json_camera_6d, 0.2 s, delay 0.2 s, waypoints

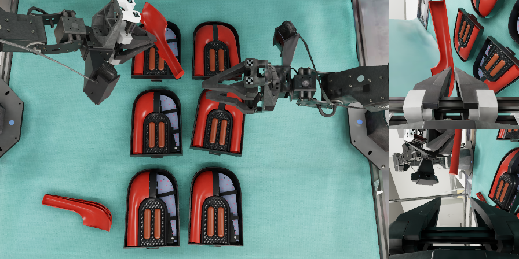R 28 -72 616, -99 -3 16, 15 25 96, 46. L -85 -170 661, 78 -11 62, -49 51 71, 4. Camera 791, 1 -23 -97
{"right": {"position": [0.028, -0.072, 0.616], "rotation": [0.069, -0.968, 0.242, 0.151, 0.250, 0.957], "gripper": 0.046}, "left": {"position": [-0.085, -0.170, 0.661], "rotation": [0.386, 0.857, -0.343, -0.491, 0.505, 0.710], "gripper": 0.004}}

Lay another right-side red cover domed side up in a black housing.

{"right": {"position": [0.039, -0.053, 0.601], "rotation": [-0.008, -0.971, 0.238, -0.022, 0.238, 0.971], "gripper": 0.046}, "left": {"position": [-0.026, -0.094, 0.617], "rotation": [-0.002, 0.970, -0.243, -0.205, 0.237, 0.950], "gripper": 0.000}}
